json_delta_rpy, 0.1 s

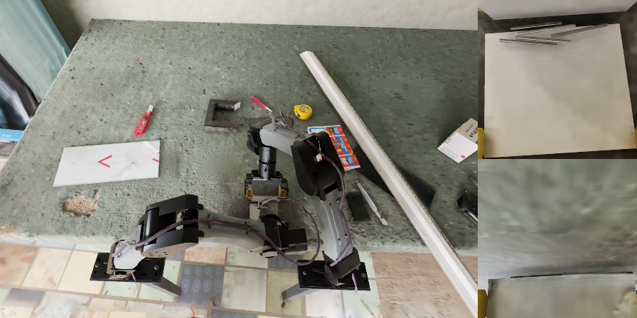R 237 -108 25, -60 -1 -80, -1 -100 3, 90. L 143 -101 13, 58 -3 -82, -6 -100 0, 90. Camera -125 -12 835, 53 0 -84, 3 -100 2

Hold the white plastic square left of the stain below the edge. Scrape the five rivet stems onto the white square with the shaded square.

{"right": {"grip": 0.80}, "left": {"position": {"x": 0.6, "y": -0.1, "z": 0.0}, "grip": 0.80}}
